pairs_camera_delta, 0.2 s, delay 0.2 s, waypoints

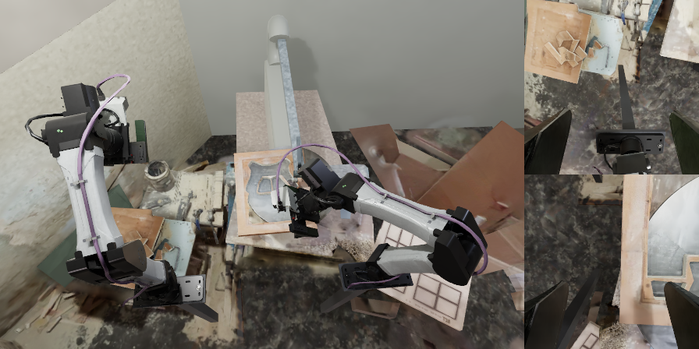R 95 138 929, -63 47 62, -11 -85 52, 86. L -339 -37 797, -1 0 100, 100 -6 1, 87. Camera 993, -1 -48 -87

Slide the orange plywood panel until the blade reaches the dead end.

R: position x=+0 y=-2 z=-3 rotation rx=+0.8 ry=-0.3 rz=+0.3 grip=+1 | L: position x=+0 y=+0 z=+0
